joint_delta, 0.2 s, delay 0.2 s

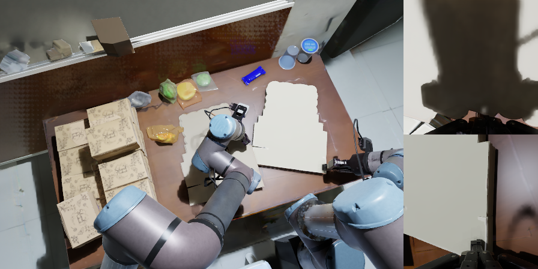R joints 16 -93 141 -110 -68 125, 281 -447 36, 24 53 -82, -34 -74 -58, 0. L joints 38 -54 101 -160 -97 19, 515 -195 14, 13 -39 -91, 95 31 0, 0. Camera 215 66 1146, 28 -9 -95, -30 -96 0

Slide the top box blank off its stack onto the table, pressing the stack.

L506488520496502503500
